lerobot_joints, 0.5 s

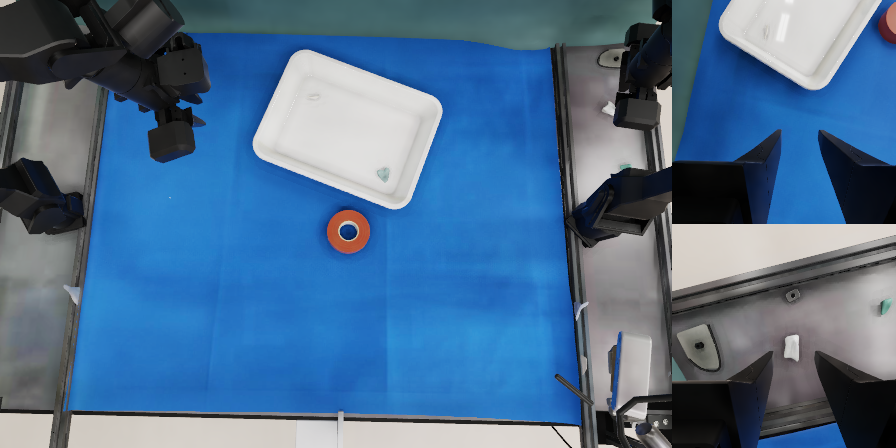R joints -50 88 51 -54 12 96, 231 -530 49, -5 -19 -98, -97 24 0, 38. L joints 19 75 58 -52 8 20, 139 211 143, 8 -37 -93, -98 -20 -1, 34. Camera -162 10 791, 20 -3 -98, 1 -100 3
{"right_j1.pos": -49.8, "right_j2.pos": 88.3, "right_j3.pos": 51.0, "right_j4.pos": -54.1, "right_j5.pos": 11.6, "right_j6.pos": 95.8, "right_grip.pos": 44, "left_j1.pos": 19.2, "left_j2.pos": 74.9, "left_j3.pos": 58.1, "left_j4.pos": -52.3, "left_j5.pos": 7.9, "left_j6.pos": 20.4, "left_grip.pos": 39}

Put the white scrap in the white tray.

{"right_j1.pos": -50.0, "right_j2.pos": 92.5, "right_j3.pos": 46.3, "right_j4.pos": -45.1, "right_j5.pos": 11.5, "right_j6.pos": 95.8, "right_grip.pos": 44, "left_j1.pos": 19.2, "left_j2.pos": 74.9, "left_j3.pos": 58.1, "left_j4.pos": -52.3, "left_j5.pos": 7.9, "left_j6.pos": 20.4, "left_grip.pos": 39}
